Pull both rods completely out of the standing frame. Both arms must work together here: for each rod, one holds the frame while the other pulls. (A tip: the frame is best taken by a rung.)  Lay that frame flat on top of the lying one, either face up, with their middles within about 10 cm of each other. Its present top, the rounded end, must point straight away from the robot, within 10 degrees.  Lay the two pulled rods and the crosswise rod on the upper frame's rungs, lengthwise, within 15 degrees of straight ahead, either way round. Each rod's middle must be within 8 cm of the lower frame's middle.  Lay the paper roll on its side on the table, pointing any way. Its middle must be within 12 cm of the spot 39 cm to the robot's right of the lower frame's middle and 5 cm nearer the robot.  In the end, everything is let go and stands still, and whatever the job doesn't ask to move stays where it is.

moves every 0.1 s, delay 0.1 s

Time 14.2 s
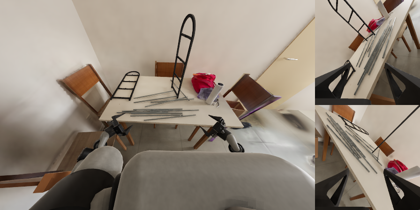C547 R577616329448520583562441552089e589590203 L455616330563512576548571449089e436590212

hold
hold
hold
hold
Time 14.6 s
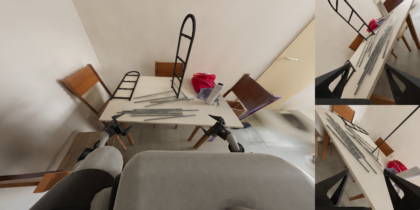C547 R577616329448519583562441552089e589590204 L455616330563512577548571449089e436590212

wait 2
B505499501
B510497502
B515496502
B518495502
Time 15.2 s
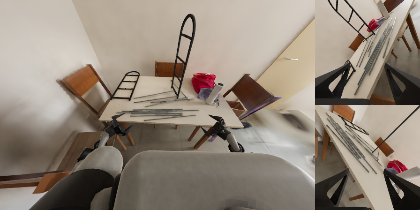C547 R577616330448519583562441552089e589590205 L455616331563512577548571449089e436590213

B519495502
B519495502
B519495503
B519495503
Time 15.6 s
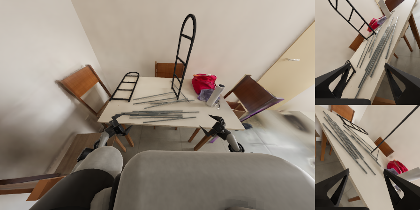C546 R578620334449519584562441552089e589594209 L456620336563512576548571449089e437594218

B519495503
B519495503
B519495502
B519495502
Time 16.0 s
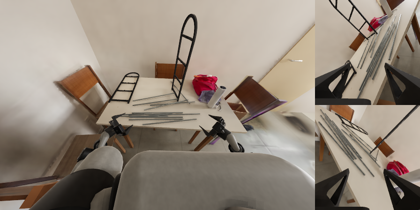C546 R578618332449519584562441552089e588593206 L456619334564512576548571449089e436593216

B519495503
B519494503
B519494503
B519494502
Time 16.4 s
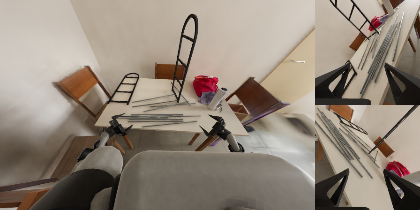C546 R579620335448519583562441552089e590594210 L457620336563512577548571449089e438594218

B519495502
B519495503
B519495503
B519495503
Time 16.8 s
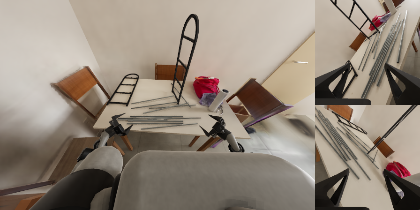C546 R576620332448519583562441552089e588595206 L454621333563512577548571449089e435595214

B519495503
B519495502
B519495502
B519494502
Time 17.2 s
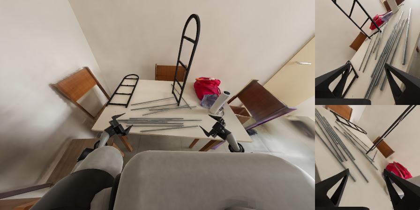C547 R576624334448519583562441552089e588598209 L454625335563512577548571449089e435599216

B519494503
B519494503
B519495503
B519495503
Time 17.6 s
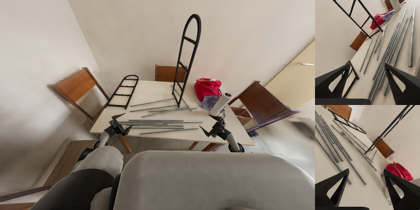C546 R580621336447519583561441553089e592595211 L458622336562512577549571449089e440596218

B519495503
B519495503
B520495502
B520495502
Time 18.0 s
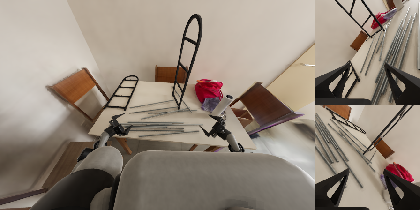C546 R579620331448519583562441552089e590594206 L456621333563512577548571449089e438595214

B520495502
B519494503
B519494503
B519494503
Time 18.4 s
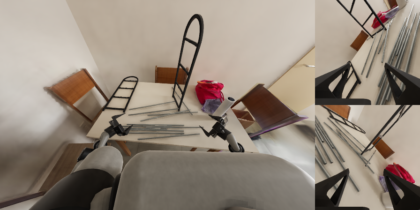C546 R580623331448519583561441553089e592597205 L458623331563512577549571449089e440598213

B519495503
B519495503
B519495503
B519495502
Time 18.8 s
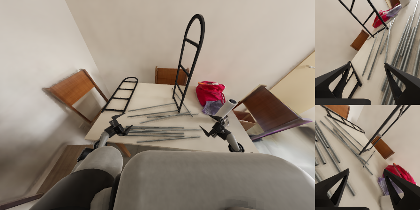C546 R578622332448519583561441553089e590597206 L456623333563512577548571449089e438597214

B519495502
B519495503
B519495503
B519494503
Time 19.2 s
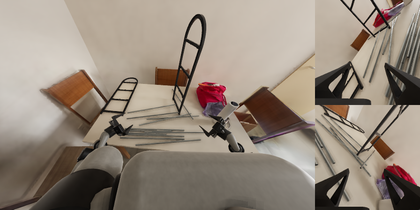C546 R576621333448519583562441552089e587595208 L453621334563512577548571449089e435595216

B519494503
B519494502
B519495502
B519495503
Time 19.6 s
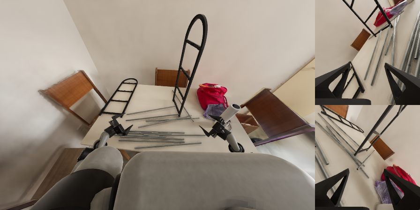C546 R578619330449519584562441552089e588593205 L456619332564512576548571449089e436593214

B519495503
B519495503
B519495503
B519495503
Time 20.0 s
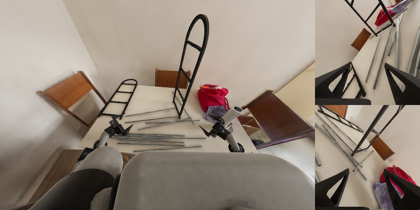C546 R577620336449519584562441552089e587594210 L455620339564512576548571448089e435594220

B519494502
B519494502
B514496502
B509497501
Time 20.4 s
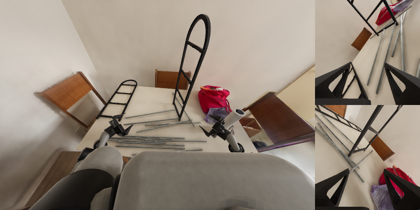C547 R578619334448519583562441552089e589593208 L456620335563512577548571449089e437594216

B505498501
hold
hold
hold
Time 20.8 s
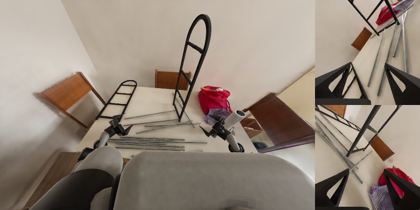C546 R580619331449519584562441552089e590594206 L457620333564512576548571449089e438594216

hold
R485503501499499501494 L508493507504504501500
R471506502499497501494 L516488513507507502500
R462506503499496502500 L520482518509508503500
R479502504 L512487513506505503500
R478502504499498502492e492506504 L513488512506506503500
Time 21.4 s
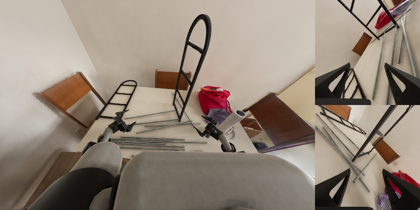C546 R567622331443519580560444557083e589595207 L464615339570507571541577452089e436596222

R472505504498498502492e492507505 L516487514508507503500
R463506504498496502500 L520485517508509503500
R478502504 L511484514507506502500
R479502505500499501493 L513486513507506502500
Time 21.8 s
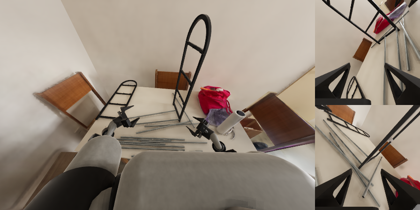C546 R555625332439520577558446561074e587597209 L471610344576503564534583456089e435596231

R472505504499498502493 L517486514507507503500
R464506504498496503500 L522484516508508503500
R480503505 L513483514507505502500
R480504506499499501492e505501512 L514484513507505502500
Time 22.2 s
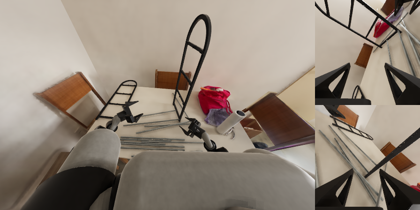C546 R543626333435519573557449564067e586599212 L478605349582501557527588461089e434597240

R473507505498498501492e505502515 L518483514507507503500
R464508504498496501500 L523481516508509503500
R480505505 L514481513507506502500
R480505508499499501492 L514483512506505502493
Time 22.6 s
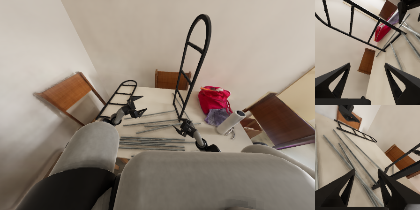C546 R531629334431519570555451568059e586601218 L485598355587498550521592468089e435596249

R474505512498497502492e498505521 L519483512506506503493
R466505513498496503495e495507526 L524480515507508503500
R482501512 L515481512506505502500
R491501510498500494500 L515482512506505503491
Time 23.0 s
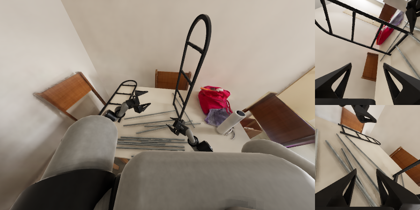C546 R521630338427518566553454571051e585603224 L492591360590496543516595474082e437595259

R492502508495499489500 L520481512506507503491
R489498506496497488500 L525477514507508503495
R491498508496498487500 L523471516508507503493
R492501507495498486500 L524474515507507504492
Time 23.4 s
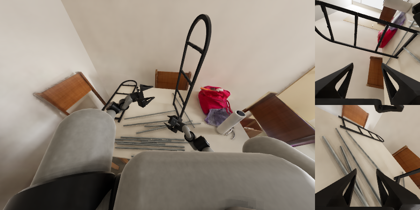C546 R518632341431535563544451575051e585604228 L500584364594496535511597481070e439592269

R492499507496498487500 L524475514507507504495
R494498509496498487494 L524473514508507503492
R493499509496498487494 L524473514508508503492
R494497510496499487500e507495527 L525474514507508503500
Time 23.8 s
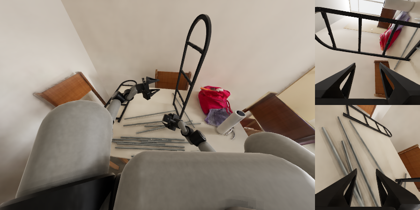C546 R515633343436550558533450580047e586603234 L508576369596497527507599488060e443587280

R494496510496499488500e506494530 L524472514507507504493
R495495511497498487500 L525472514507507504493
R497497511497498486500 L525473513507507503500
R494499513495498484500 L516483507505505502500
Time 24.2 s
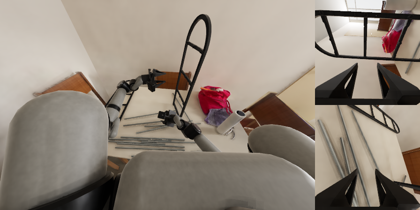C546 R511633346445566552520450584045e587601248 L518566376599499516501600498050e449579292

R493498516494498482500 L507492501502502500500
R492494519494498481494
R493492520495498481494 L499503500e494496499
R493493519495498481494 Le493494500
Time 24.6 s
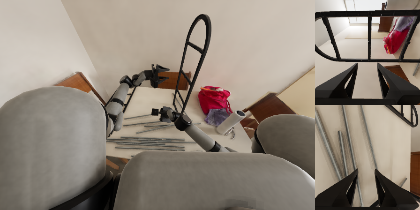C546 R508634351463583542504457590038e584596264 L521563375599498513502600500050e452575296

R493494519495498481500 L499501501
R492493518495498483500 L499497502
R493492516496498486500e483474539
R494493513497498488500e485476531
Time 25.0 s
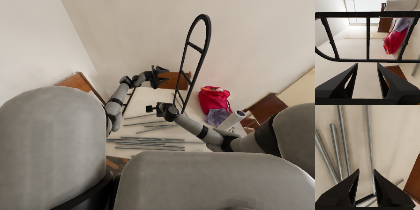C546 R505633357483593533491465593036e578588281 L521564375599499514501600500050e451575296

R497495508499499493500
R498496506499500495500
R498498505498500493500
R497499506497500491500 Le495494500
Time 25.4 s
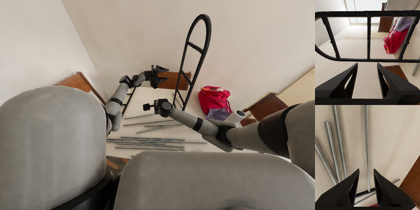C546 R504633358492596529486471595036e574582288 L521563376599499514501600500050e451574296

R495495509498499492500 Le495494501
R496496508498500493500
R498498504499500496500e494486511 L499498501
R499498501e500490506 L499499500
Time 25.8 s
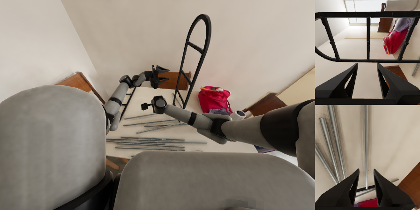C546 R503632361501597526482475595036e569578293 L521564375599499514501600500050e450573296

R501498501
R502500501
hold
R502501500
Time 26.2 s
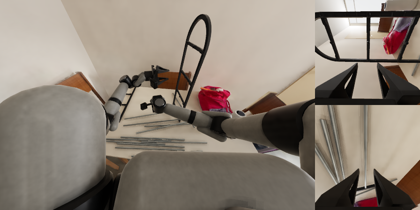C546 R502631361501596526482474595036e569576294 L521564376599499514501600500050e449573296

hold
hold
hold
R502510502500500500492 L516501502500501500494
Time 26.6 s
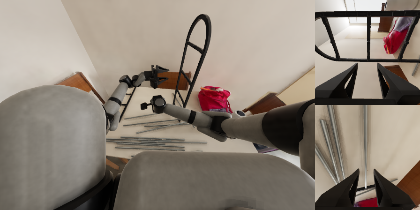C546 R502632361501597526483474595036e569577294 L520563376599499514501600500050e451573296

R503519505500500500492 L530502504500501500494
R502522503499500500495 L534500504
R498519501 L535499503
R496515502 L535500505
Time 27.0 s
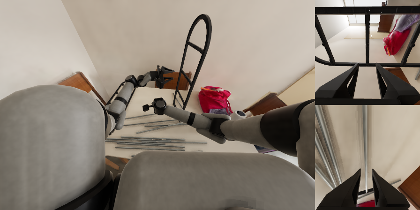C546 R505639363503596527484474595028e568579293 L531565377599500514500600500044e456574298

R496513501 L532500503
R496513501 L525499502
R495513502 L519499503
R495508501 L519499503
